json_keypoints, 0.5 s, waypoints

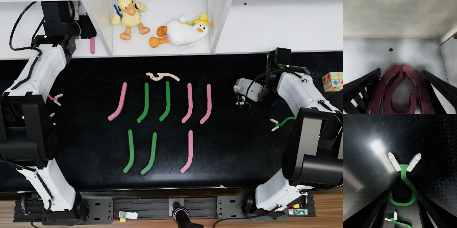R 303 -297 15, -2 0 -100, 88 -48 -2, 46. L 564 250 112, 74 0 -67, 0 -100 0, 72. Camera 67 -9 891, 24 -2 -97, -2 -100 1
{"right": {"points": [305.6, -296.8, 135.4, 273.9, -281.1, 16.0, 332.3, -312.7, 14.8]}, "left": {"points": [474.9, 250.2, 193.1, 563.6, 203.9, 112.3, 563.7, 296.4, 112.3]}}

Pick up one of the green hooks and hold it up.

{"right": {"points": [304.5, -297.7, 164.5, 264.6, -275.1, 45.2, 341.7, -316.6, 43.8]}, "left": {"points": [475.0, 250.2, 193.2, 563.7, 207.2, 112.5, 563.8, 293.1, 112.4]}}
